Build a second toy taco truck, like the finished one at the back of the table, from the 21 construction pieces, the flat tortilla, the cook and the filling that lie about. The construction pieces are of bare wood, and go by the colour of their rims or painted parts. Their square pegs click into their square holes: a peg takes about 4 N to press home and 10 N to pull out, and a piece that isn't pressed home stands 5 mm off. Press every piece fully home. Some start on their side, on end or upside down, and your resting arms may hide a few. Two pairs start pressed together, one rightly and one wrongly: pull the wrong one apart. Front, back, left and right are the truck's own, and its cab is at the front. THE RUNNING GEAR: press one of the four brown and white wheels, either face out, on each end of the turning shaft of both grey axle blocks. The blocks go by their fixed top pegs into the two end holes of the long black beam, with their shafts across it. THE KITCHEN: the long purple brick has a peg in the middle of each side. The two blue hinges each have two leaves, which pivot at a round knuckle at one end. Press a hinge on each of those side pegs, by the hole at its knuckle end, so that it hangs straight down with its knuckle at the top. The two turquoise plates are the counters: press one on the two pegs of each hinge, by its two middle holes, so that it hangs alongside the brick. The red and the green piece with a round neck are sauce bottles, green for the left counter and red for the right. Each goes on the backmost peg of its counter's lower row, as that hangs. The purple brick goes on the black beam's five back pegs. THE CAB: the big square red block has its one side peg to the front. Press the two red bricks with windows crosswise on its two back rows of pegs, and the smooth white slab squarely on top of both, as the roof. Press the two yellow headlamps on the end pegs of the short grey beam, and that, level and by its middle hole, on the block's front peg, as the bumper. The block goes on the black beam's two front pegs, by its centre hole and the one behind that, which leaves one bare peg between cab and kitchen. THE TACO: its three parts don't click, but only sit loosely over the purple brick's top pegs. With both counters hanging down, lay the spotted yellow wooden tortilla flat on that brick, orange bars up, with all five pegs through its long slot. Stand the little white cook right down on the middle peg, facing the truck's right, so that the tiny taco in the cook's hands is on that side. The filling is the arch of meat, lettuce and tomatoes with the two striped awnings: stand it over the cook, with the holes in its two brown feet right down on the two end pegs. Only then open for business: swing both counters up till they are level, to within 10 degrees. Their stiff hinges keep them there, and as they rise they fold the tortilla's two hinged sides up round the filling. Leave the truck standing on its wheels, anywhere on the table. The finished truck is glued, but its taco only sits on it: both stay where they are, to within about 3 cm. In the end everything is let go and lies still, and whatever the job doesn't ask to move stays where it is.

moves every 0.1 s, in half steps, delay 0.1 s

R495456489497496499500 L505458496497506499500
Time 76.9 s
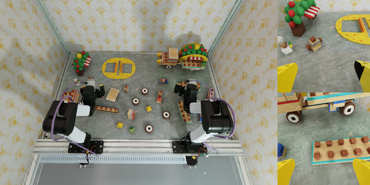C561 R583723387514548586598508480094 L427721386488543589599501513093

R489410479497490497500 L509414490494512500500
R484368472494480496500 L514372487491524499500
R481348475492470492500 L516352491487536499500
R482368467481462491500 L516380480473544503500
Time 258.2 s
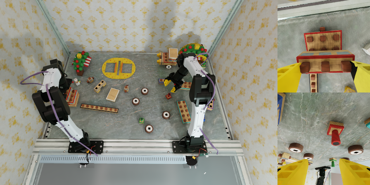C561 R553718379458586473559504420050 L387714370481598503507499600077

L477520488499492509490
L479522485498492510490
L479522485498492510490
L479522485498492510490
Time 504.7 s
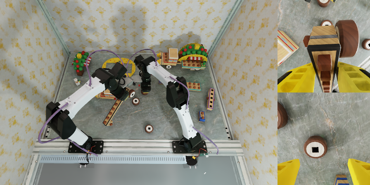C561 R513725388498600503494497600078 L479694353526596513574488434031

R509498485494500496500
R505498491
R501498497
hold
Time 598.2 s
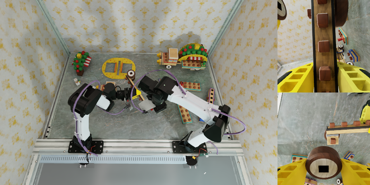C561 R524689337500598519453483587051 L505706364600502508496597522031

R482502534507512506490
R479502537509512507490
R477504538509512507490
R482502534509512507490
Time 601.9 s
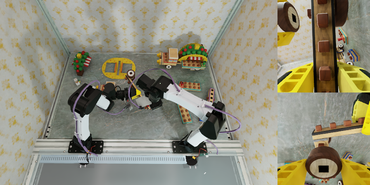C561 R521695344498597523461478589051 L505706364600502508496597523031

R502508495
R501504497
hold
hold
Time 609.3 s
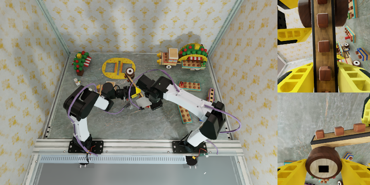C561 R521696344499597523460479589051 L505698363600497509500597524031

R499506498 L500492500
R499506498 L500492500
R499506498 L500492500
R499506498 L500494500
R499506498 L500494500
R499506498 L500494500
R499506498 L500494500
R499506498 L500494500
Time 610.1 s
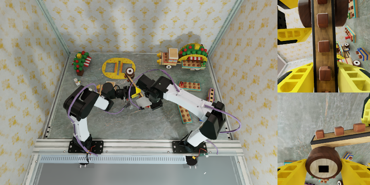C561 R521696344499597523460478589051 L505698363600497509501597524031

R499508498 L500494500
R499508498 L500494500
R499504498 L500494500
R500500500 L500494500
R500500500500500500520 L500494500
R499504498498500501520 L499496498
R499506498498500501518
L499538503491498510490
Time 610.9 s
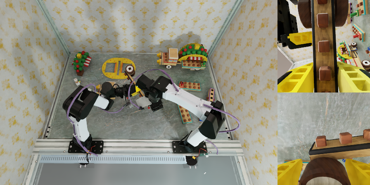C561 R521697344501597522459480589069 L505689362599489506508594532031

R499490498 L499578509475496519490
R499488498 L502586514472494521490
R500470494 L502586514472494521490
R501452491 L501580513471494519490
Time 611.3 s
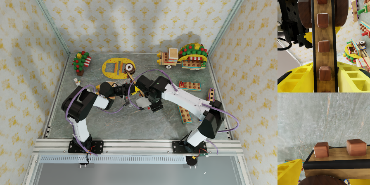C561 R521698344502598522459481589069 L505687361599487504511592537031

R500428485 L501566513473494518490
R500406480504500505500 L501544513478494514490
R519424488505514511500 L503530512482496510490
R539452494505528513500 L501522508485498506490
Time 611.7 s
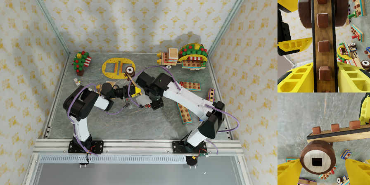C561 R521689344500597523461478589069 L505694362600493507505595531031

R555474501505540517500 L502516504489500505490
R561482507507546521500 L501510502493500503490
R556486513508548523500 L491484499483492507490
R546484517509546527500 L480460498475482513490
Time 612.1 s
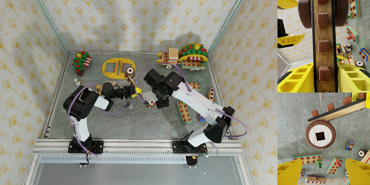C561 R530686344499597526479475594069 L505697363600496508501597525031

R538484523512546529500 L459440491469476515490
R535484526513546531500 L447428488472474516490
R531482528516546532500 L437456490467472518490
R530480531517548534500 L428488494456470523490
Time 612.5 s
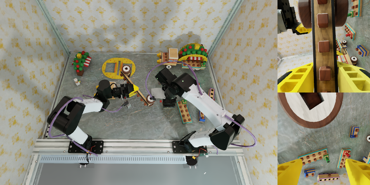C561 R540685346497596529505471596069 L500687361598504519494599513031

R530480531517546534500 L424508491452470525490
R531480532518546533500 L422508485451472523490
R532478534518546533500 L422504481452474520490
R532478534518546533500 L422500481454474519490
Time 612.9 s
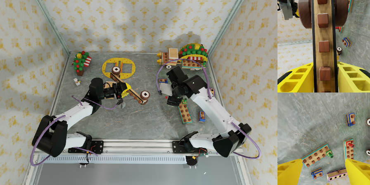C561 R549685349495594535533469589069 L488686360592521533482598490031

R533476536520546533500 L424490480456476519490
R533478536520546531500 L426482479459476517490
R531476537520546531500 L425482477461478515490
R533476538522546532500 L426488473461480515490
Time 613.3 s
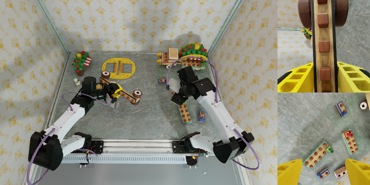C561 R557684351494591540557470576069 L475688358583540540475590464031

R534474540522544532500 L427494470460482513490
R536474539524544531500 L429494465462482512490
R535470542523544529500 L432496463462484512490
R535472542523544529500 L434496463461484510490
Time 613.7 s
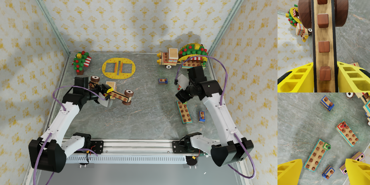C561 R566684354495589546578474558069 L462690357572556541474576441031

R538470543523544529500 L437500464461486510490
R539472542525546528500 L439512465458486509490
R539470542525546528500 L443522463456486508490
R539468542527544528500 L446526464457486505490
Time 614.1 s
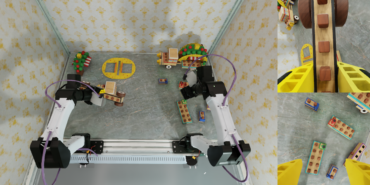C561 R574683357498587550592482535069 L450693354561570536476560424031

R542468543527544528500 L451528466456486503490
R545468544526546526500 L454532469456486503490
R545468544526546526500 L462538473455488502490
R545468546526546526500 L468542475455486502490
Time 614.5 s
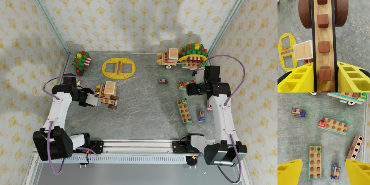C561 R582682360502584554599491510070 L441701351553582524481539410031

R528472540523532518500 L475546478455486502490
R513476536520516511500 L481550480454484500490
R501478532518506506500 L490542482460484497490
R499480529514502503500 L497532484464484496490
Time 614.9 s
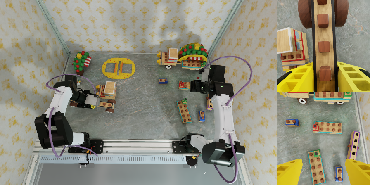C561 R587681362505582557600498493070 L435712349547588508484517403031

R501480528514500503500 L502526484469484494490
R500480526513500501500 L505524485471484493490
R499482524513500501500 L508526488477486492490
R501484519511500500500 L511526489485490491490
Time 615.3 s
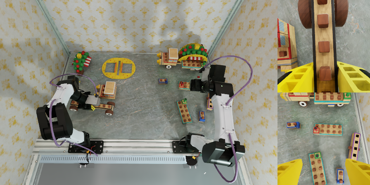C561 R587680363505580559600500492070 L434718348545589498489503401031

R499488513506500500500 L511528491490492491490
R500494506 L513528490492492491490
R499496503 L514520492493494490490
R500496500 L514510492495494489490
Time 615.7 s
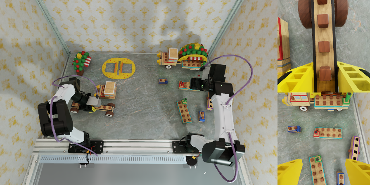C561 R587679365505578562600500492070 L433723348544590496490500400031

R500496500 L515500494495494489490
R499496498 L514502492493494490490
R500496500 L515506489493494490490
R500496500 L514510487492494491490
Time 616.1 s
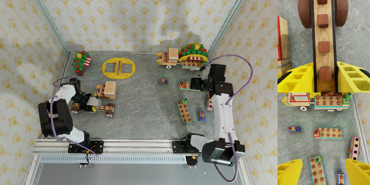C561 R587679365505578562600500492070 L433725348544590497491501400031

R500496500 L516512487491494489490
R500496500 L515510489491494489490
R500496500 L515510489493494490490
L515506489493494490490
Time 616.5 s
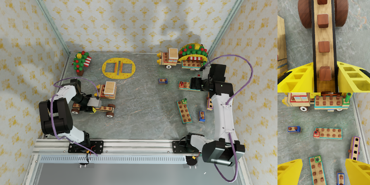C561 R587679365505578562600500492070 L433727348544590496491501400031

L515506489493494490490
L513506490494496492490
L511506491494496492490
L511506491494496492490
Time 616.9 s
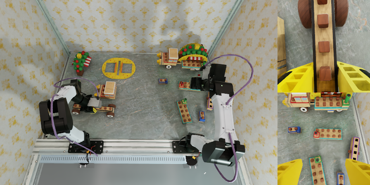C561 R587678366505578562600500492070 L434728348545589497492500400031

L511506491494496492490
L509506490495496493490
L509506490495496493490
L507504491494496496490
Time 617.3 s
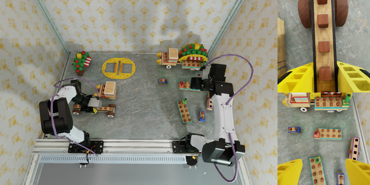C561 R587678366505578563600500492070 L434728348547588497492500400031

L503502492495498498490
L503502492
L503502492
L503502492
L503502492
L503502492
L502502495
L501502493
L501502493
L502502495
L501500497497500499490
L501500502500500500490
L501500502500500500520
L501500502500500500520
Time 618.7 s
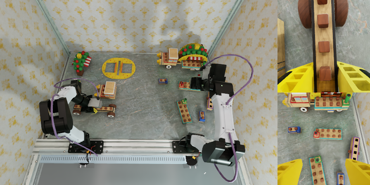C561 R587678366505578562600500492070 L435728348548588497493500400032

L501500502500500500518
L499494507
L498490510506502500500
L499490509506502500500
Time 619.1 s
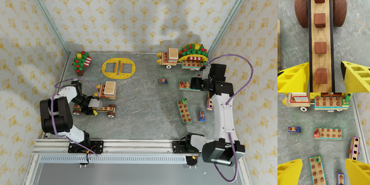C561 R587678365505578562600500492070 L435729347548588495494497400050

R518520486502504499488 L493478509506504500500
R536540472504508500488 L485464511506502500500
R549558457504510500493 L478452509504502500500
R550560459508508499500 L475446502
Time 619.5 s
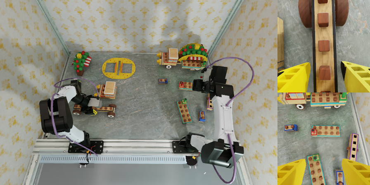C561 R591683362507580560599501487058 L434728348548588496494499400050

R547552472514504496500 L475444493
R546552476516502496500 L477444488
R548552480517502495500 L485456485
R548552480517502495500 L493468483
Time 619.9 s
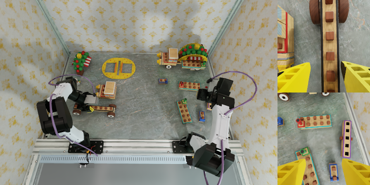C561 R600694354512580559598501478058 L430722350548588498495500400050

R547552482517500495500 L497478484
R548552486517500493500 L497482488
R547554489518500492500 L496482491
R548554491518500490500 L495482493
